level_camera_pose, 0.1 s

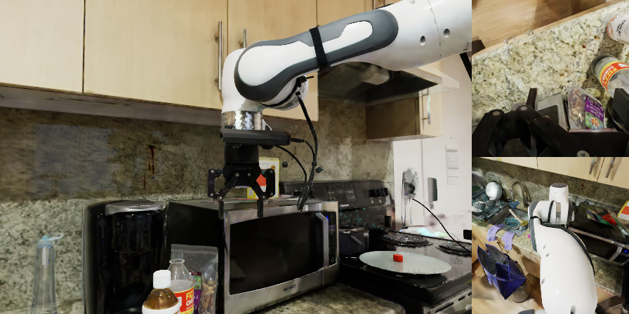R 10 95 645, -1 100 2, -98 -1 -22, 79. Camera 390, 0 -5 100, 100 1 0
R503524411499600502402499478079

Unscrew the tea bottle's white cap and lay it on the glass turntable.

R482524402500600502400500493079
